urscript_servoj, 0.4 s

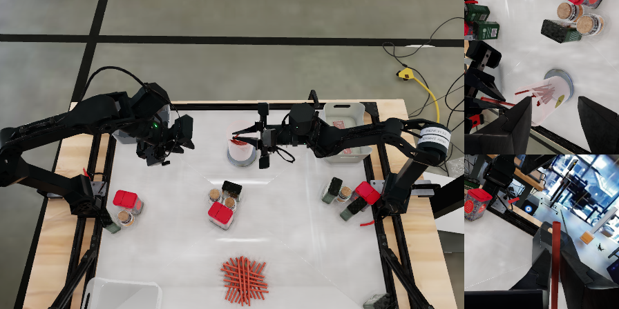R joints -24 97 46 43 -21 -38, 145 4 209, 5 99 -13, 82 3 57, 5. L joints 22 74 71 -52 14 108, 90 139 248, -1 -62 -78, -1 78 -62, 34. Camera -305 13 1049, 42 0 -91, 0 -100 -1
servoj([-0.4230, 1.7017, 0.8069, 0.7442, -0.3697, -0.6684]) # right
rq_move(238) # right
servoj([0.3838, 1.2933, 1.2417, -0.9025, 0.2362, 1.8793]) # left
rq_move(147) # left

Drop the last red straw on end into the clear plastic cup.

servoj([-0.5198, 1.7393, 0.8255, 0.7241, -0.4743, -0.4232]) # right
rq_move(255) # right
servoj([0.4151, 1.2353, 1.2044, -0.9337, 0.2519, 1.9132]) # left
